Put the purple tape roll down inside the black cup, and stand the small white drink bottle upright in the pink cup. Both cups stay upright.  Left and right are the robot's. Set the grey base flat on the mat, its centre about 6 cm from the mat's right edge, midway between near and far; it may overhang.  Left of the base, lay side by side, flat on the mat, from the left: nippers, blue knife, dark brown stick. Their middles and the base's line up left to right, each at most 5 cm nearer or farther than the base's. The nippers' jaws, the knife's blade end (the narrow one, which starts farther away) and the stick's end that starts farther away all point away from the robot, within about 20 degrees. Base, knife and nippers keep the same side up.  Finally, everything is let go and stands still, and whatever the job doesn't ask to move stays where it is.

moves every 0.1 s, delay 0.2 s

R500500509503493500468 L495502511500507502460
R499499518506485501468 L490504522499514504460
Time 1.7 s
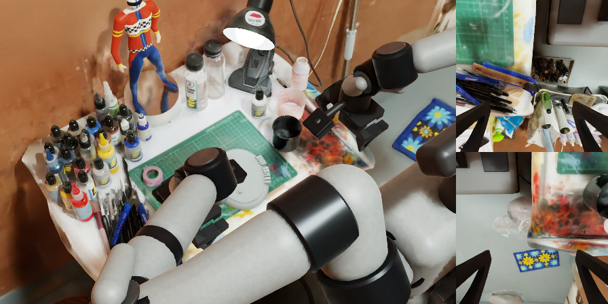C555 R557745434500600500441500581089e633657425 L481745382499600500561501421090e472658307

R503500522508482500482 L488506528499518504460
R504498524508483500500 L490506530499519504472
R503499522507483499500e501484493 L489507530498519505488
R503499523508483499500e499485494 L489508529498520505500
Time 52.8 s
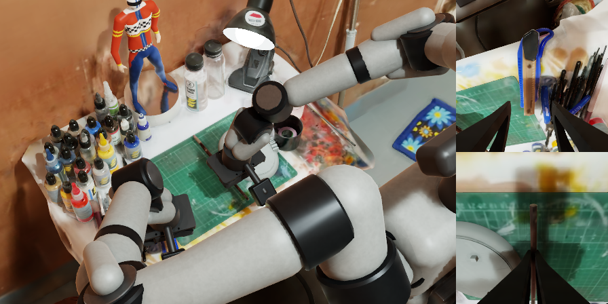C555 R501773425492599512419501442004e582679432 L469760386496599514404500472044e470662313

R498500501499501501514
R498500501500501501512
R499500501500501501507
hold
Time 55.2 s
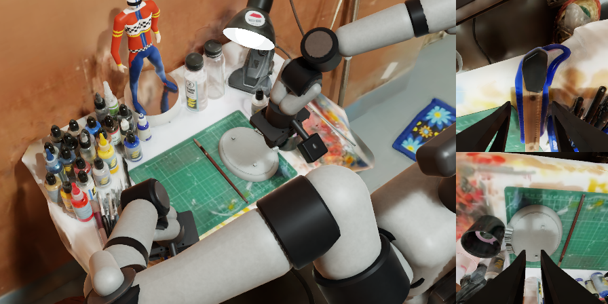C555 R524749434490599510424499435015e606657433 L470774386497599514404500473044e469671316

R530492513500498499500 L499502500
R525494510501497499500
R521495508
R514496504
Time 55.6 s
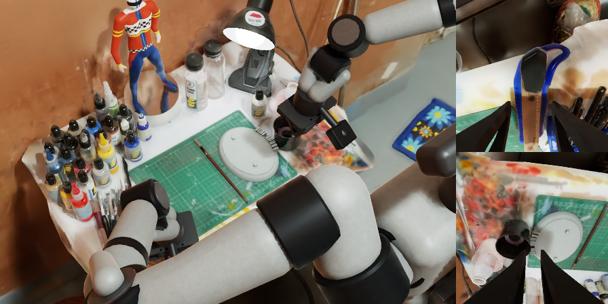C555 R536747439490599510426500433015e614653431 L470775386496599514404500473044e469671316

R512496504
R510496503500498500500
R510497502
R509498502
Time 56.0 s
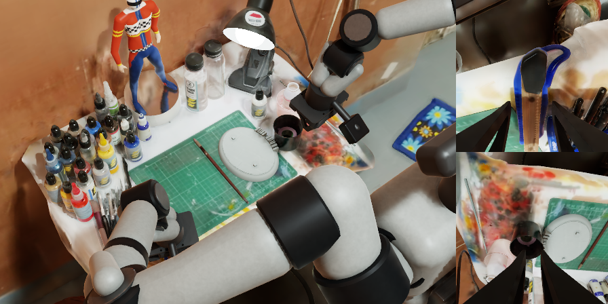C555 R540746441490599510427499432015e618651429 L470775386496599514404500473044e469671316

R508498501
R508497501
R507497501
R507498502500498499500
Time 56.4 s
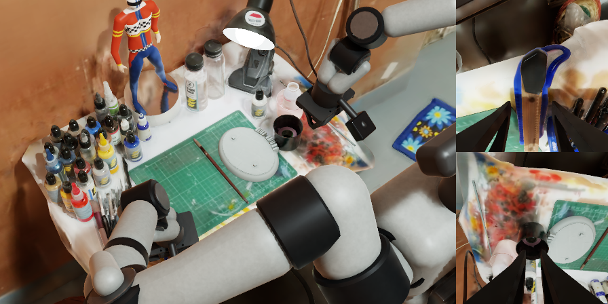C555 R543746442490599510427499431015e620650428 L470775386496599514404500473044e469671316

R506498501
R504498501 L500500500500501501491
R503498501 L500500500500501501491
R502498501 L500499501500500500482
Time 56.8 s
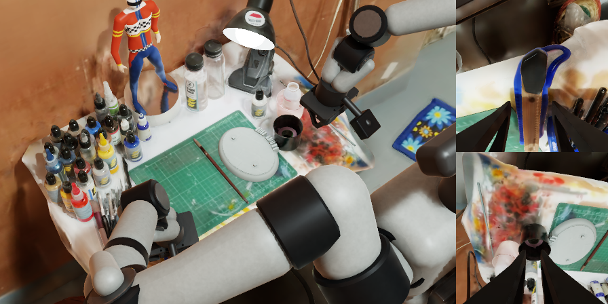C555 R544745442490599510428499430015e621650428 L470775386496599514404500473041e469671316

R502498501 L500499502500500500482
L500499501500500500482
L499499500500500500491
L499499500500500500491
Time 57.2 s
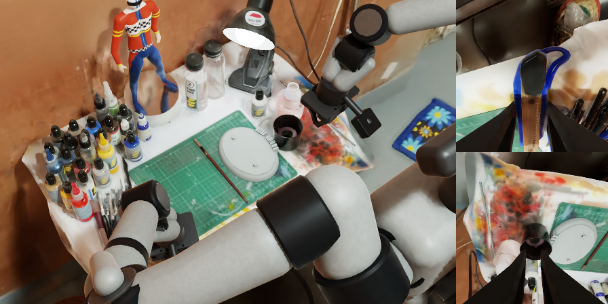C555 R545745442490599510428500430015e621649428 L470775386496599514404500473032e469671316

L499500500500500500491
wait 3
L500489501
L500478501
L504471512500498500490
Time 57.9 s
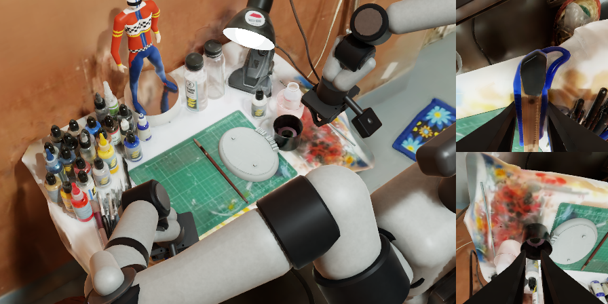C555 R545745442490599510429500430015e621649428 L470775386497599514404501473032e469670316

L505471523500495501490
L509481532500494501490
L512489538500494501490
L512495536500493501490
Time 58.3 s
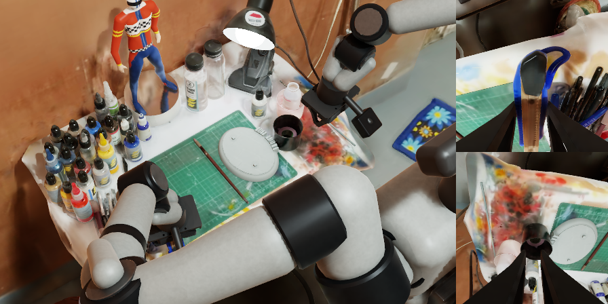C555 R545745442490599510429500430015e621649428 L473765393497599514406502466032e469668319

L507497523500496501490
L506496526501496501490
L506497531500494502490
L511497539501493501490
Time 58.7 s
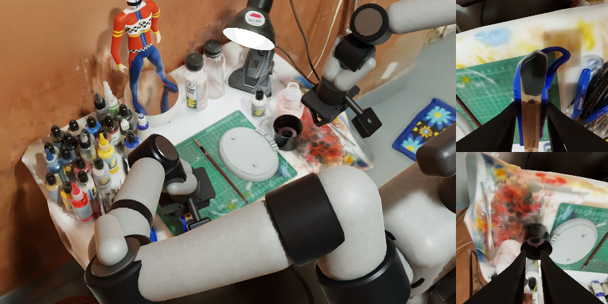C555 R545745442490599510429500430015e621649428 L477764403496599512409501460032e469671327

L509496527501496500490
L507498525501495501490
L506500529500493502490
L511499538501492501490
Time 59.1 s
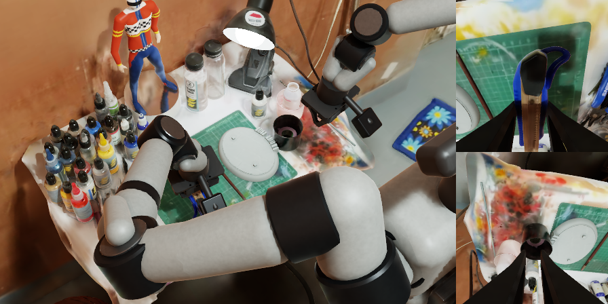C555 R545745442490599510429500430015e621649428 L480764414494599512412501452032e470674335

L511499526501496500490
L507505520500497500490
L504511517499496500490
L506511519499496500490
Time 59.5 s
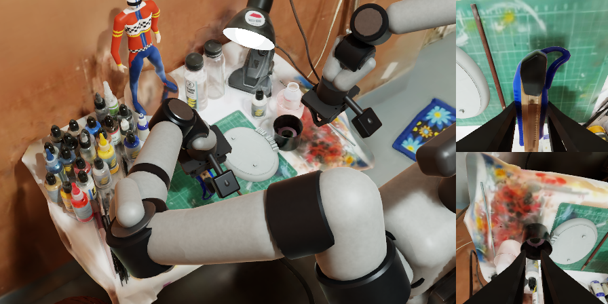C555 R545745442490599510429500430015e621649428 L483764427493599513416501445032e473678344

L508507515500497500490
L503507509
L499509503
L498510501
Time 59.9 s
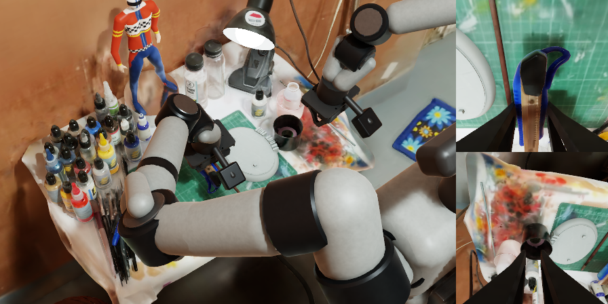C555 R545745442490599510429500430015e621649428 L486767431494599512418502443032e475681348

L499508502
L501506503
L500504503
L500504502
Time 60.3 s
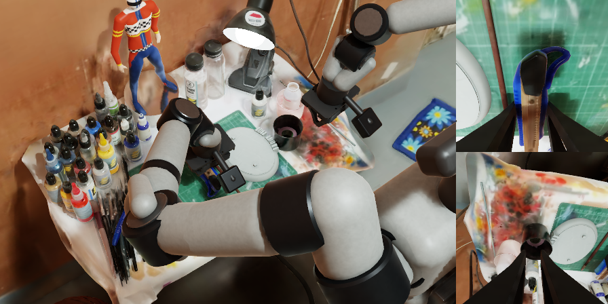C555 R545745442490599510429500430015e621649428 L485771431493599511418500442032e476683349

L500505502
L500506502
L500503502
L500500503
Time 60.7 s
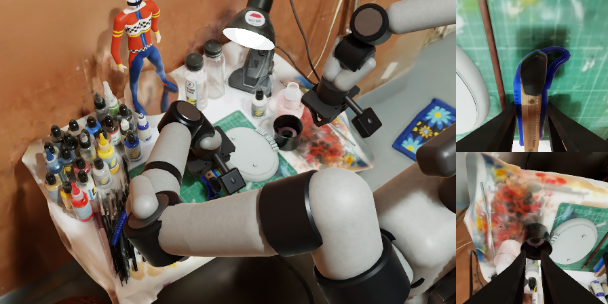C555 R545745442490599510429500430015e621649428 L485773431493599511418500442032e476684349

L499499503501500501514
L499499503501500501513
L499499502501500500509
hold
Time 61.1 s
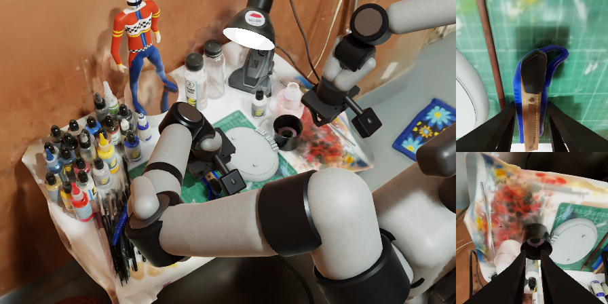C555 R545745442490599510429500430015e621649428 L485774431492599511418500443043e476685349

hold
hold
hold
hold
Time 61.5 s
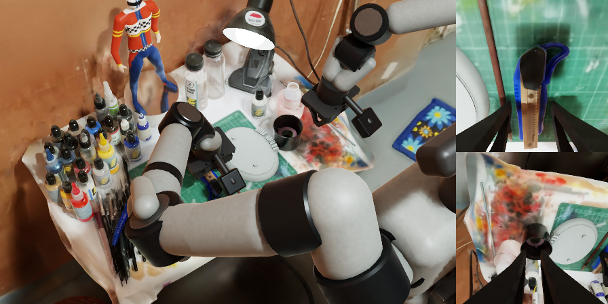C555 R545745442490599510429500430015e621649428 L485773432492599512418501443043e476684349

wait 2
L500488500
L500476500
L492466495500501501500
L483463488499503502500
L474473479498504502500
L471481477498504501500
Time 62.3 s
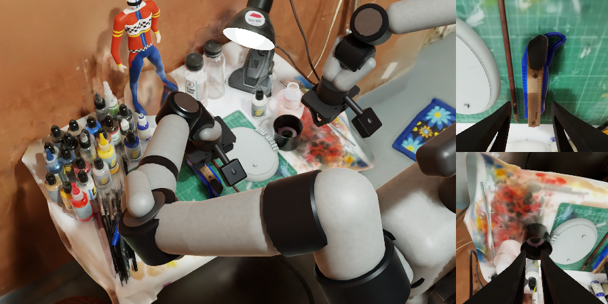C555 R545745442490599510429500430015e621649428 L484762431494599514417503444043e474679346

L471484477499504500500
L482491484
L481495484499503501500
L478497481500505500500
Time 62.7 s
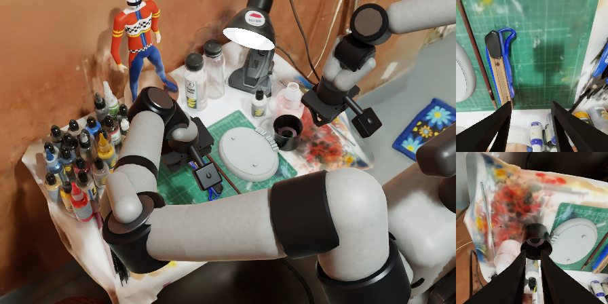C555 R545745442490599510429500430015e621649428 L473756423492599512415500447043e471672340

L469498475499504500500
L478500481
L482502483499502500491
L480502482499504500491
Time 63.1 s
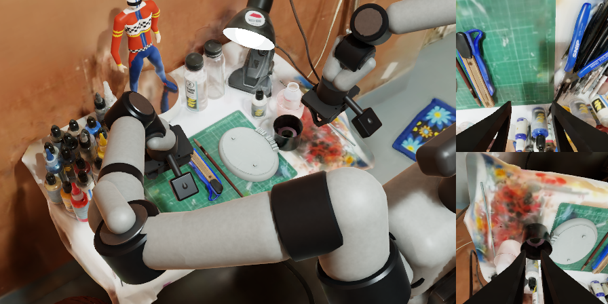C555 R545745442490599510429500430015e621649428 L464754418493599514413500451043e470670336

L478502479498503500483
L482503482498501499488
L487503486499501499494
L491507489
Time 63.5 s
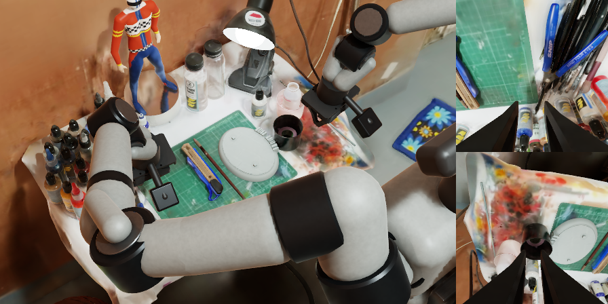C555 R545745442490599510429500430015e621649428 L457754413494599514411501455021e469670334

L496510491498501500500
L499511493498502500500
L499509494
L499508495
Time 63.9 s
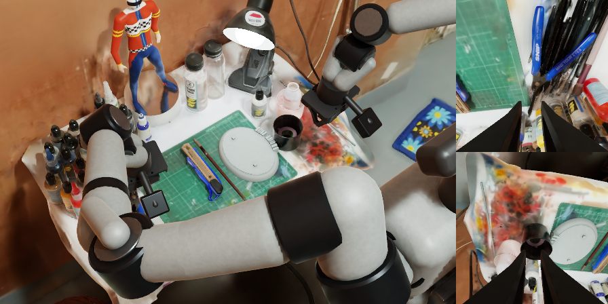C555 R545745442490599510429500430015e621649428 L454757411493599514410500456021e469671332

L499507496499501499500
L499507497
L501508497499502499500
L502505497
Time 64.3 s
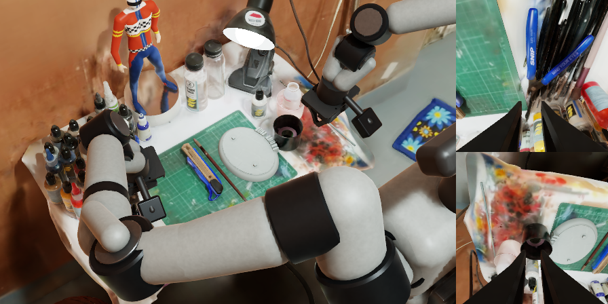C555 R545745442490599510429500430015e621649428 L453759410493599515410500457021e469672332

L502503496
L502502497
L502502497
L501502497
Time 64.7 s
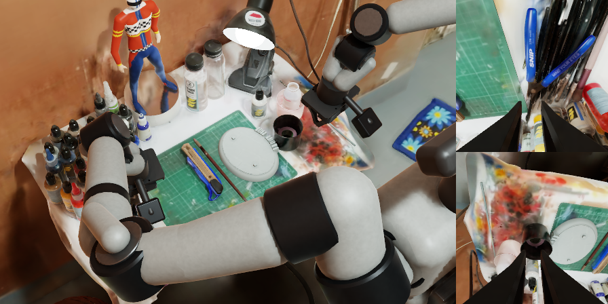C555 R545745442490599510429500430015e621649428 L453760410493599515409500458021e469673332

L501502497
L501501498
hold
hold
L502510499
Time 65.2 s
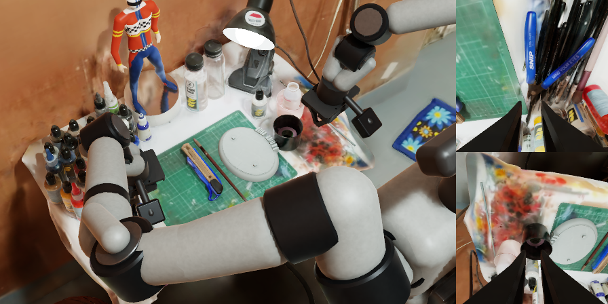C555 R545745442490599510429500430015e621649428 L453760409494599514409500459021e469673332

L503519497
L503516498
L501514500
L501514501
L501514501
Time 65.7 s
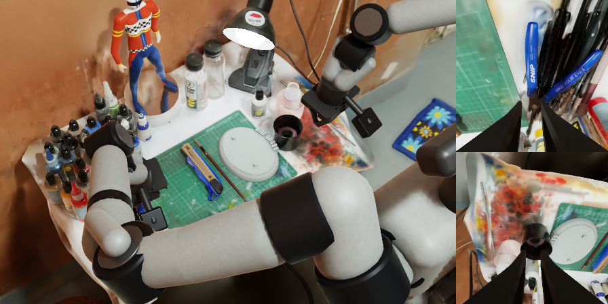C555 R545745442490599510429500430015e621649428 L454766408495599513409500459021e469676333

L502510500
L500508501
L500507502
L500508502
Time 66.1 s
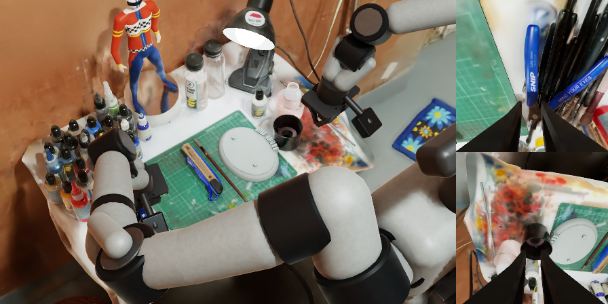C555 R545745442490599510429500430015e621649428 L454770408494599513409500459021e470678333

L500507502
L500506502
L500506502
L500506502
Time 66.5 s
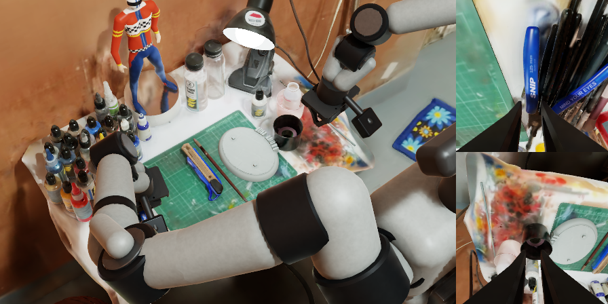C555 R545745442490599510429500430015e621649428 L454772408494599513409500459021e470680334

L500505502
L500502502
L499500502
L499500502501500500492
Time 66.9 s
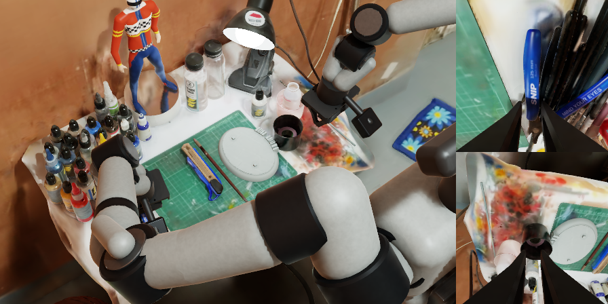C555 R545745442490599510429500430015e621649428 L455774408495599513409500459021e470681334

L499500502501500500492
L499500502500500501489
L499500502500500501490
L500500502500500500491
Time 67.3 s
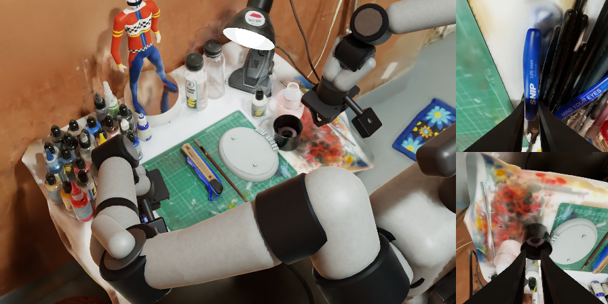C555 R545745442490599510429500430015e621649428 L454774408495599513409500459014e470681335

L499500501500500500495
L499500500500500501495
L499500500500500501494
hold
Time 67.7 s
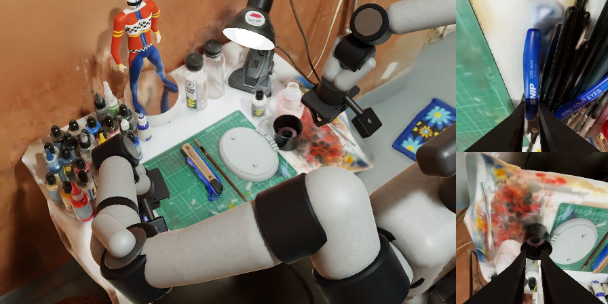C555 R545745442490599510429500430015e621649428 L454774408495599513409501459014e470681335

hold
hold
hold
hold
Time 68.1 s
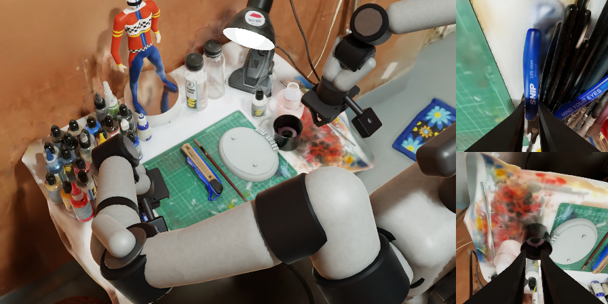C555 R545745442490599510429500430015e621649428 L454774408495599513409501459014e470681335

L500489500
L501479500
L506472503500494499490
L507471504500487500490
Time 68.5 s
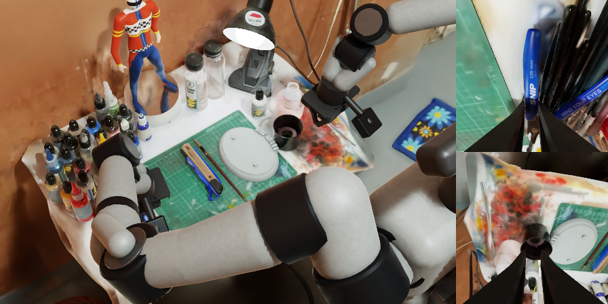C555 R545745442490599510429500430015e621649428 L455772409494599514409501459014e470679334

L514481507500485500490
L516490508500484499490
L520495510499483499490
L523497512499483499490
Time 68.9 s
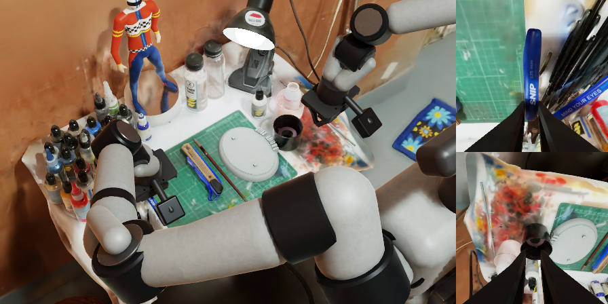C555 R545745442490599510429500430015e621649428 L460763413491599512422501437014e469674332

L523498513500484499490
L523500513501484499490
L521507511500487499490
L518513509500491499490
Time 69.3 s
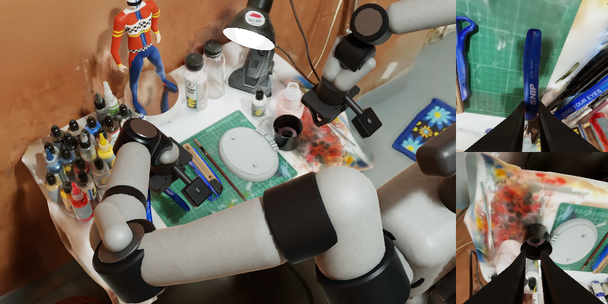C555 R545745442490599510429500430015e621649428 L467762418487599510440500420014e470675333

L516515505499493498490
L512514501499497498490
L508512501
L504511500
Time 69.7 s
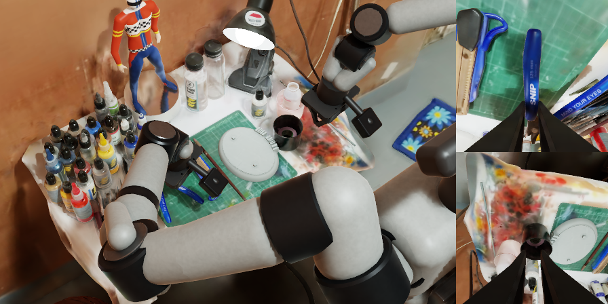C555 R545745442490599510429500430015e621649428 L471767420488599508448500415014e470678335

L501509500
L502509501
L503507502
L503507501
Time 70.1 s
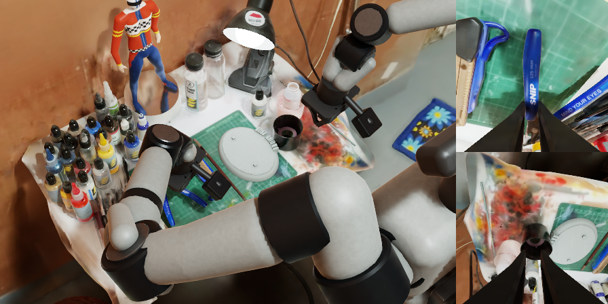C555 R545745442490599510429500430015e621649428 L471770420487599507447499415014e471680336

L502507501
L502507501
L502505501
L503502501
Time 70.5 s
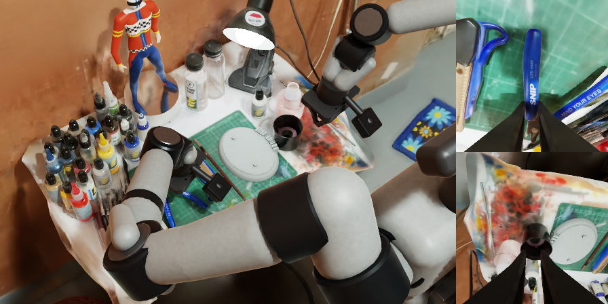C555 R545745442490599510429500430015e621649428 L471772420487599507448499415014e471681336

L502501501501500499514
L502502501501500499511
L502502501501500499508
L502502499
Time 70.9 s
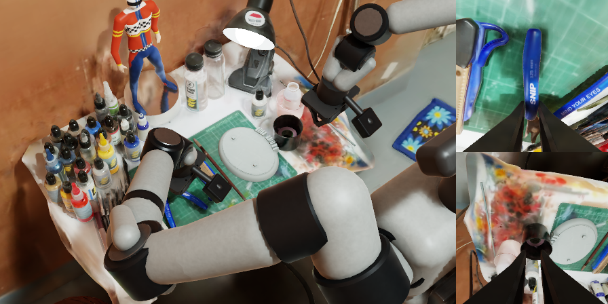C555 R545745442490599510429500430015e621649428 L471772420488599508448500415024e471682336

L501501499
hold
hold
hold
